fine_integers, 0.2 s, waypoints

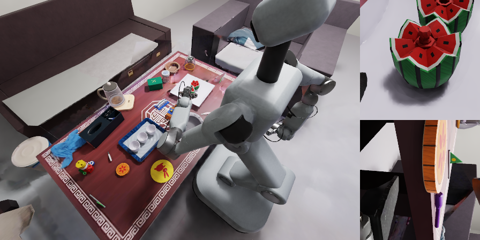R 16 -391 28, 94 -25 -24, 23 -6 97, 61. L 479 -207 101, 42 -74 -53, -87 -50 -1, 93. Camera -49 535 1035, 36 -43 -83, -76 -65 0
1571,-39096,2785,15160,11621,9091,6051,47874,-20694,10055,20657,-12045,11517,9327

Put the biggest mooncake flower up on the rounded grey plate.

4006,-39806,2171,15162,11617,9064,5940,47873,-20703,10066,20672,-12042,11498,9366
